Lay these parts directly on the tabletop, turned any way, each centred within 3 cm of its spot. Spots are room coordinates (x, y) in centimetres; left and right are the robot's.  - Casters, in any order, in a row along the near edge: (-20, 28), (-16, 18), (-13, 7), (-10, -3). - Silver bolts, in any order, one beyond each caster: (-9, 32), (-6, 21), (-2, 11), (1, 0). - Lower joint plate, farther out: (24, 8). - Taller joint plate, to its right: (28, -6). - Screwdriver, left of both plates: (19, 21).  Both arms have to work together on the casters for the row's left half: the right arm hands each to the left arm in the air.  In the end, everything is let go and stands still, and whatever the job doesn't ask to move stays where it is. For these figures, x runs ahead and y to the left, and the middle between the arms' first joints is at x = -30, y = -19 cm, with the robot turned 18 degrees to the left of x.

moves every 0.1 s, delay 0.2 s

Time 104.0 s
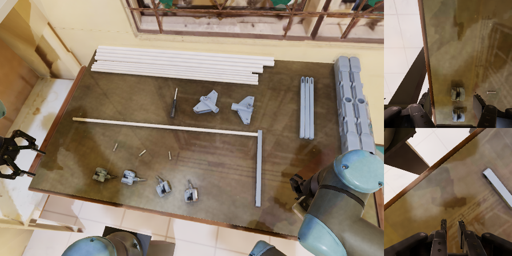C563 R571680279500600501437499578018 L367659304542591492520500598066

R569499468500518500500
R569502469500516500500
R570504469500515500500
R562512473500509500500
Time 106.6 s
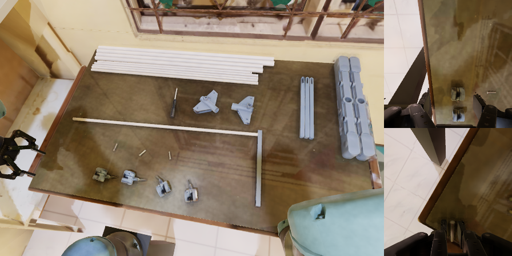C563 R621698257500600501465499594018 L367659304542591492520500598066

R500500500500500500494
R500500500500500500494
R500500500500500500494
R500493500
R500487500
R494472504
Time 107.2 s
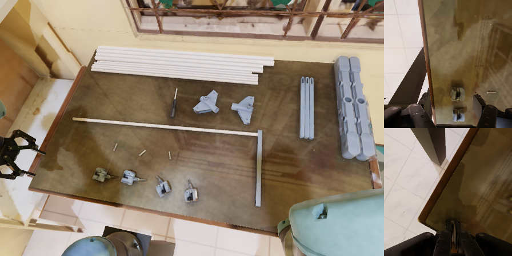C563 R621698257500600501465499594006 L367659304542591492520500598066

R487463507
R466463518
R449470525
R434483532
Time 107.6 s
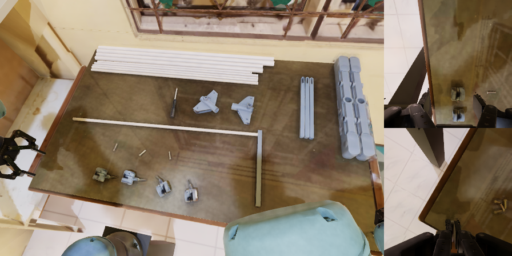C563 R618690258500600501465499594006 L367659304542591492520500598066

R431490532
R429498533
R429499533
R428500533
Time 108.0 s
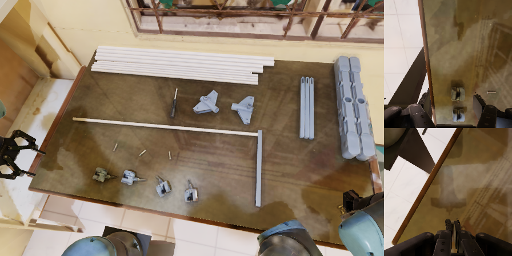C563 R597682268500600501465499594006 L367659304542591492520500598066

R430499533
R430499533
R430500534
R430500534
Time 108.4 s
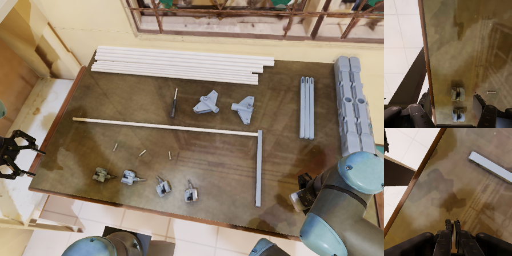C563 R567682282500600501465499594006 L367659304542591492520500598066

R430500534
R430499534
R429499534
R429499534
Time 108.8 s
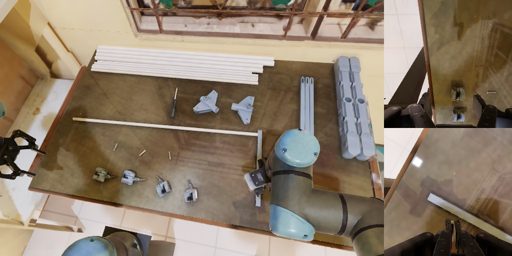C563 R540682294500600501465499594006 L367659304542591492520500598066

R429500534
R430504534
R430508534
R439517529
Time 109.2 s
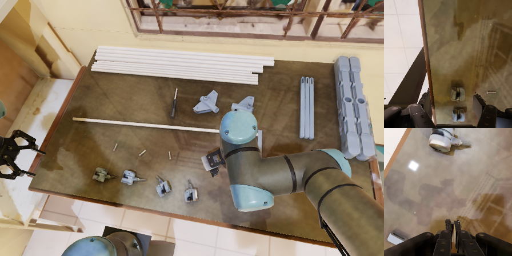C563 R514682306500600501465499594006 L367659304542591492520500598066

R447524526
R467528516
R480526510
R494520503
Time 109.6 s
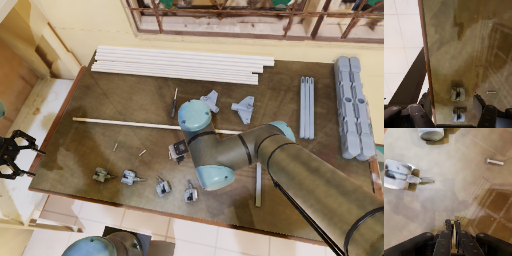C563 R492689316500600501465499594006 L367659304542591492520500598066

R497515502
R500509501
R500507500
R500503499
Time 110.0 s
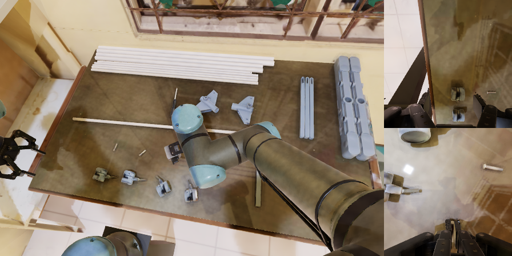C563 R489696317500600501465499594006 L367659304542591492520500598066

hold
hold
hold
hold
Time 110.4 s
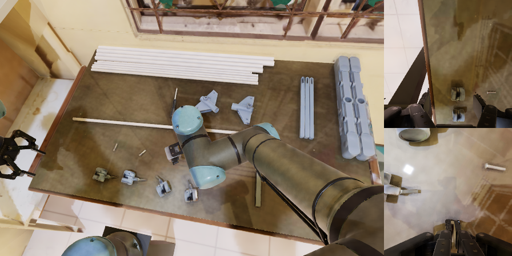C563 R489697317500600501465499594006 L367659304542591492520500598066

R500500500500500500524
R500500500500500500524
R500500500500500500524
R500500500500500500513
hold
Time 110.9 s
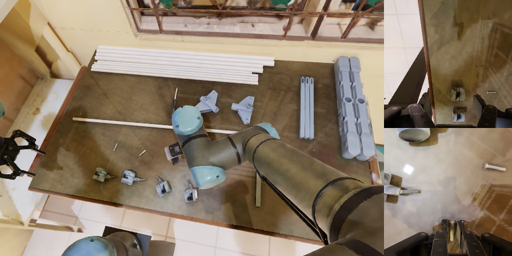C563 R489697317500600501465499594023 L367659304542591492520500598066

hold
hold
R500492500
R500483500
R504463501500497500530
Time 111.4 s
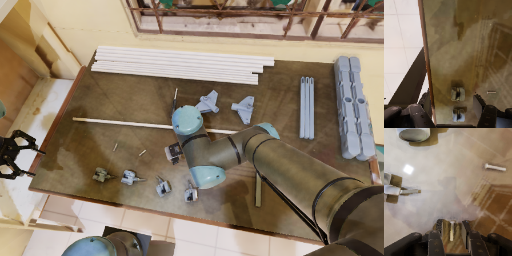C563 R489697317500600501465499594030 L367659304542591492520500598066

R508449501500494500530
R528442500500486500530
R545445498500479500517
R563455496501471500500
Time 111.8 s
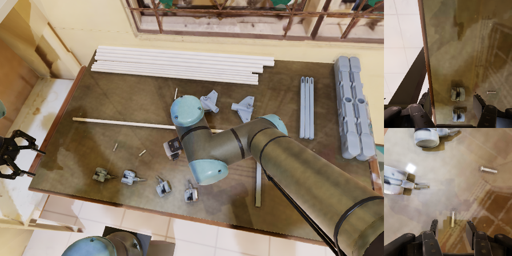C563 R491683317500600500460500592050 L367659304542591492520500598066

R569463494501468500500
R575471494500466500500
R576474494500465500500
R576477494500466500500
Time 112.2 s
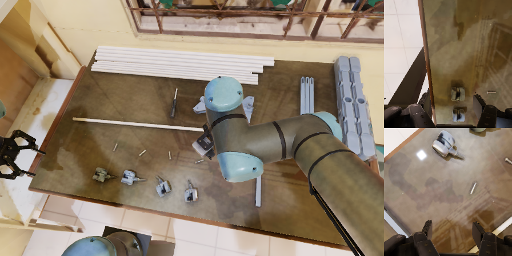C563 R513667316500600501430500572060 L367659304542591492520500598066

R576477493500467500500
R569479494500474500500
R563481495500479500500
R545486496500487500500
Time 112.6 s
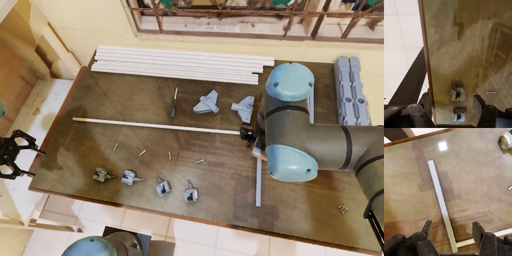C563 R538660314500600500408500540060 L367659304542591492520500598066

R531490498500492500500
R513494500500497500500
R506497501
hold
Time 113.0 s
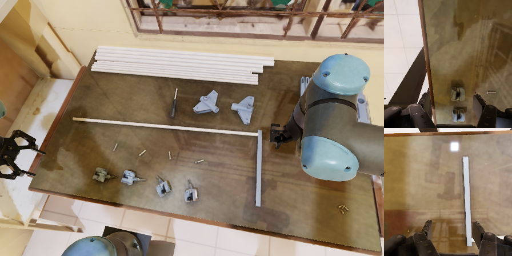C563 R557654312500600500402500520060 L367659304542591492520500598066

hold
hold
hold
hold
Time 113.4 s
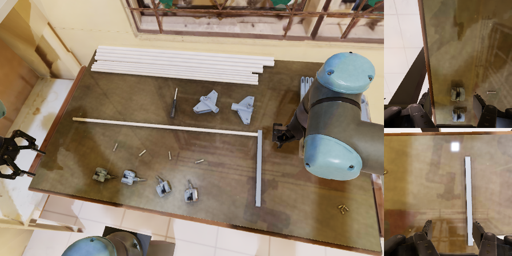C563 R558654312500600500402500519060 L367659304542591492520500598066

hold
hold
hold
hold
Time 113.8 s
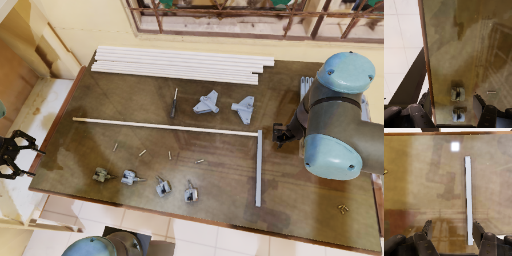C563 R558654313500600500402500519060 L367659304542591492520500598066

hold
hold
hold
hold
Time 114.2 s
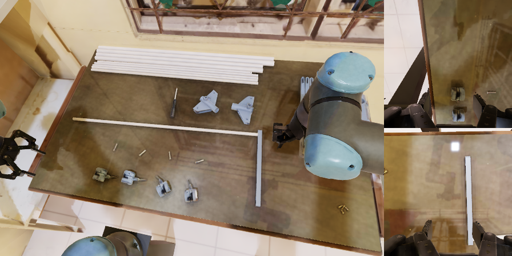C563 R558654313500600500402500519060 L367659304542591492520500598066

done
